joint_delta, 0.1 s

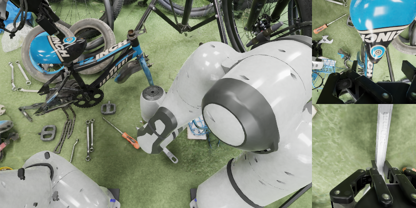R joints 21 4 18 -162 -4 166 0, 277 5 37, -1 0 -100, -67 74 1, 22. L joints -34 -22 45 -113 -3 105 76, 499 325 451, 18 -29 -94, 91 41 5, 89. Camera -108 -3 908, 54 0 -84, -1 -100 0

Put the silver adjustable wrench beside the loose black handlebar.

R500453512487544470468479
